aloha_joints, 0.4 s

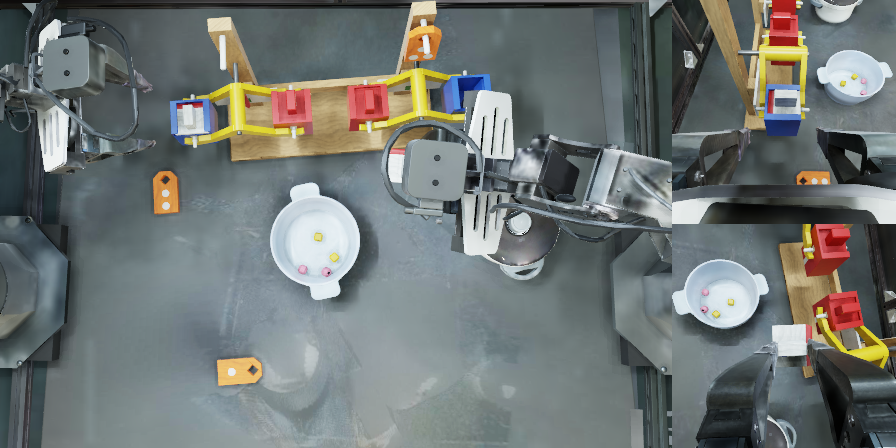R joints -19 -16 30 0 34 -19, 133 -83 218, 21 62 -76, 97 -6 22, 23. L joints 61 -22 43 134 -53 -102, 200 222 183, 5 -68 -73, -99 -10 2, 59. Camera -2 -9 857, 12 1 -99, 1 -100 -1
[1.065, -0.390, 0.755, 2.346, -0.923, -1.776, 0.99, -0.340, -0.277, 0.521, -0.005, 0.596, -0.329, 0.39]

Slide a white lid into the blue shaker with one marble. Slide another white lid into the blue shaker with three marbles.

[1.055, -0.400, 0.737, 2.338, -0.921, -1.781, 1.00, -0.526, -0.323, 0.578, 0.199, 0.740, -0.594, 0.00]
